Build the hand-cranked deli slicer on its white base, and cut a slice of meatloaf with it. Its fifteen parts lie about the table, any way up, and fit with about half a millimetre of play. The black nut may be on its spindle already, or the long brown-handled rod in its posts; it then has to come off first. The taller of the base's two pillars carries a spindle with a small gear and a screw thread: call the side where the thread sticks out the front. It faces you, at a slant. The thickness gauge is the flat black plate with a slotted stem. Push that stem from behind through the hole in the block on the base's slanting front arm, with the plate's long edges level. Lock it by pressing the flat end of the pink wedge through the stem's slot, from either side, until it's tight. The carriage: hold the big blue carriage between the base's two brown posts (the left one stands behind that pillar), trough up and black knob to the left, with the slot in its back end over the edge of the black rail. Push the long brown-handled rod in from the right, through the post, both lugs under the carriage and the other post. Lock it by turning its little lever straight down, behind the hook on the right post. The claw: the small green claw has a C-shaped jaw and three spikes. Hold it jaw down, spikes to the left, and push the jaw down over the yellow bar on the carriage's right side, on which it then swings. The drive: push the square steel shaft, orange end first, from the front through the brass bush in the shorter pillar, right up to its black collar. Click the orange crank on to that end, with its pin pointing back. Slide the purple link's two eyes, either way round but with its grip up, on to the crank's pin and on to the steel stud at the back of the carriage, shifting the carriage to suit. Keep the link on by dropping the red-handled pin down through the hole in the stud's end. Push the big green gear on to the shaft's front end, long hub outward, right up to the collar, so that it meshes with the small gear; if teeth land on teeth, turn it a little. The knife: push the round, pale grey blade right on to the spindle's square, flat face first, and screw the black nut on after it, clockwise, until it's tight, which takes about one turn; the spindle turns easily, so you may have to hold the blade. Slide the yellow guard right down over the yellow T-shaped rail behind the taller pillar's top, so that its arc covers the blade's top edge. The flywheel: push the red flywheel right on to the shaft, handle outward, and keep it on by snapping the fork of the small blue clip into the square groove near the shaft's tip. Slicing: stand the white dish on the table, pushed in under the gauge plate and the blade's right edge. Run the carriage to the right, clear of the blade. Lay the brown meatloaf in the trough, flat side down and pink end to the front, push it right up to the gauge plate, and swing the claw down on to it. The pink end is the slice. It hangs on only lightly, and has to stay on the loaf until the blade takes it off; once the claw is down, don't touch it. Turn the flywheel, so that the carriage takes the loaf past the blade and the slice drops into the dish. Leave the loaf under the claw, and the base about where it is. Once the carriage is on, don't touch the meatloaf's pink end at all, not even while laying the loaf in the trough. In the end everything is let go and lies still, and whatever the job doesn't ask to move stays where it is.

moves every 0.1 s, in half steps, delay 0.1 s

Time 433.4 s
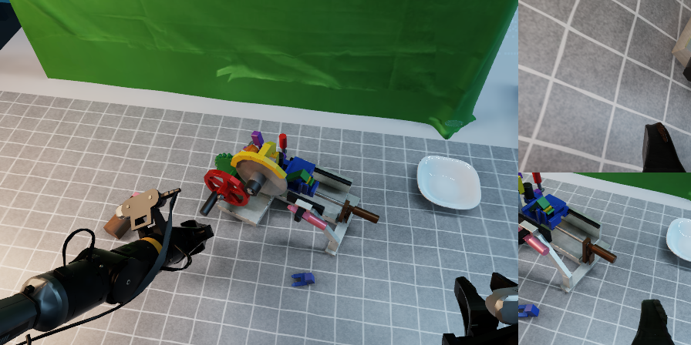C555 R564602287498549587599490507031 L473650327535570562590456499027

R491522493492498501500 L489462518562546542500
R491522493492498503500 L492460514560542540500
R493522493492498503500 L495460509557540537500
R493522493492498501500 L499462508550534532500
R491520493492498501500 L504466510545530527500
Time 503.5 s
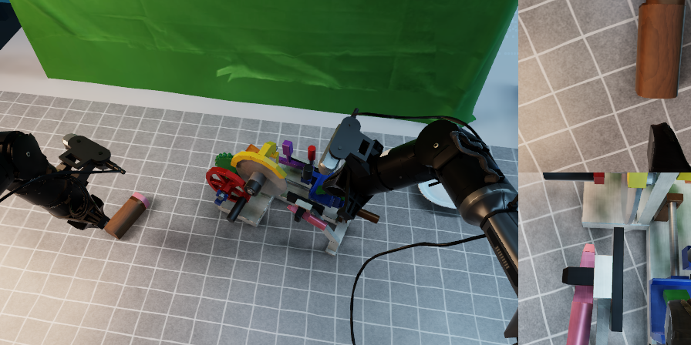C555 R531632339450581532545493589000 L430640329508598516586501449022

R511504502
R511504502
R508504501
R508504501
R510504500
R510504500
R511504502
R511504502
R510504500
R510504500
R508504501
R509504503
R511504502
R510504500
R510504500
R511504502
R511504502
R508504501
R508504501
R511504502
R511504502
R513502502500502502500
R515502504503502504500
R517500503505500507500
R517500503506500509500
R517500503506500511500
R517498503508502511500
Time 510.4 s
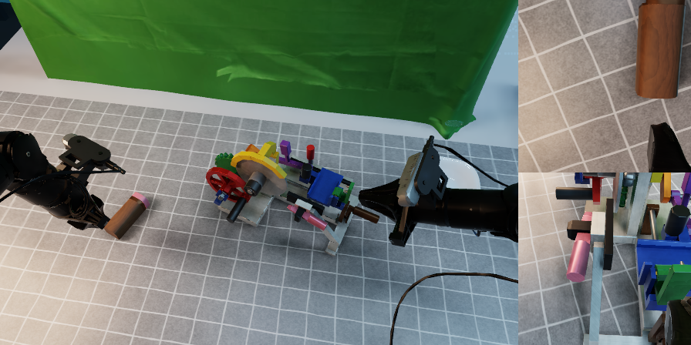C555 R545631333426552543547492588000 L430640329508598516586501449022

R503486495
R502488498
R500488498
R500488498
R500488498
R500488498
R500488498
R502490500
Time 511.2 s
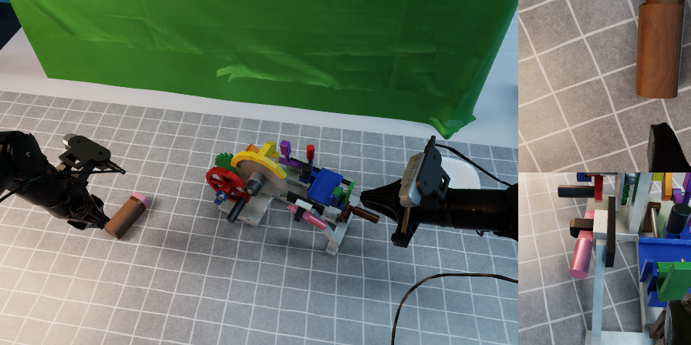C555 R545630333426552543546493588000 L430640329508598516586501449022

R502494500
hold
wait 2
R517526495493504485522
R534554488487508470522
R568580482485516450513
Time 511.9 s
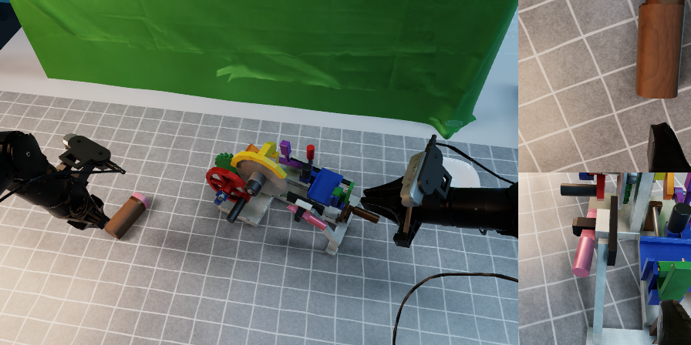C555 R547631332429557542546492589021 L430640329508598516586501449022

R592598480483520438500
R613594482490522429500
R625584484493522424500
R637558492506518418500
R642538502513516414500
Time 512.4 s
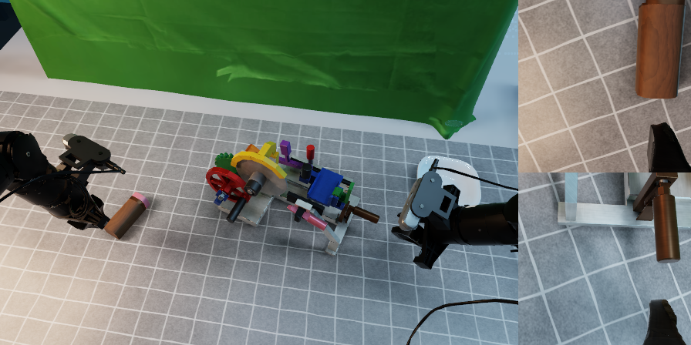C555 R566646328464583542549478584022 L430640329508598516586501449022

R631506516526506414500
R619484528534500417500
R584472540539490430500
R555470549539484444500
R525494550527486467500
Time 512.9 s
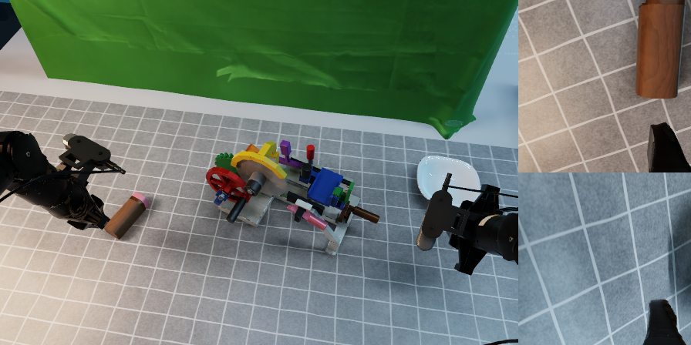C555 R592646332514579559525439575022 L430640329508598516586501449022

R509516549516490485500
R498524533507494495500
R494518521
R493504517506498499500
R493500516506498501500
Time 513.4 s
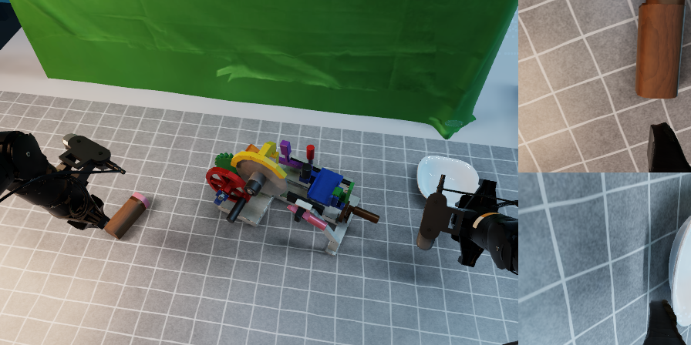C555 R594648336517575563519434573022 L430640329508598516586501449022

R492500514
R492500514504496501500
R492500514504496499500
R492500514504496499500
R492502512
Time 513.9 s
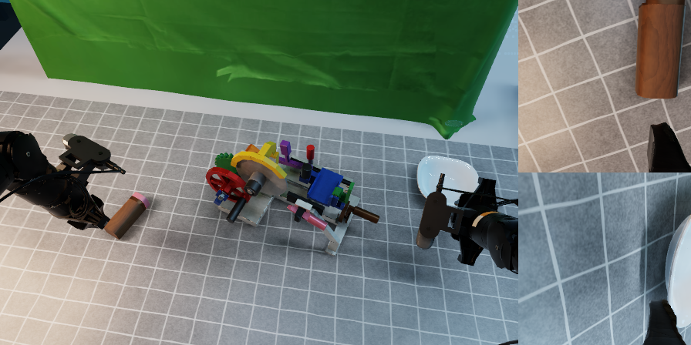C555 R594648336517575564518434573022 L430640329508598516586501449022

R493502509
R493502509
R493502509
R493502509
R493502509
R493502509
R493502509
R493502509
R493502509
R493502509
R495500509
R497500507
R499500504
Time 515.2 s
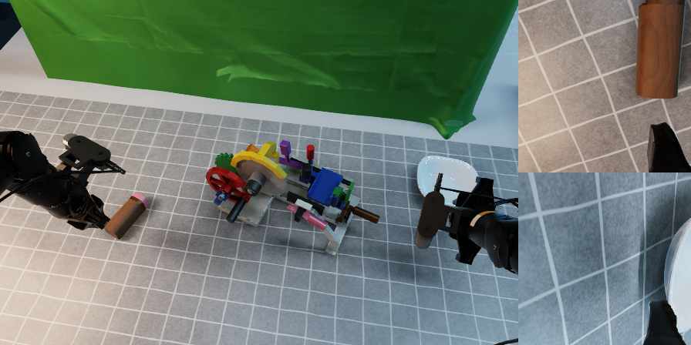C555 R593648337516575564518434573022 L430640329508598516586501449022

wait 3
R504516522502502500500
R514550554
R516564566502504500500
R510548545
R505520519
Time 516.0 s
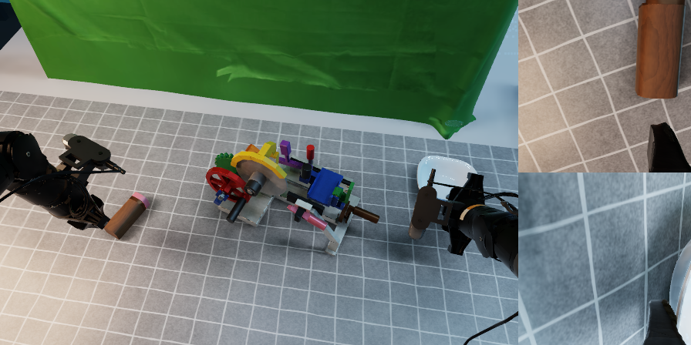C555 R595658345517575564519433572022 L430640329508598516586501449022

R501500506
R501494504
R500496502
R500496502
R500496502
R500496502
R500496502
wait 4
